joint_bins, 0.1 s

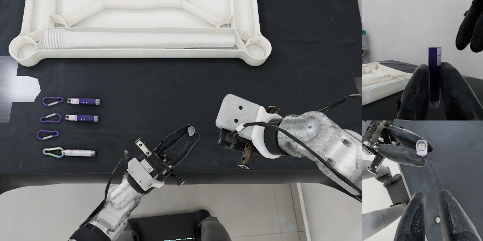R joints -78 -87 48 -26 73 56 30, 263 -113 163, 24 52 -82, 91 -42 0, 13. L joints -30 17 -41 21 -28 -43 -17, 277 -50 134, 55 -76 35, -81 -59 1, 12. Camera 149 -8 719, 26 -5 -96, -11 -99 3

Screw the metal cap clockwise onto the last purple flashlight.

134 124 129 128 125 121 128 45 128 128 128 128 128 128 128 0
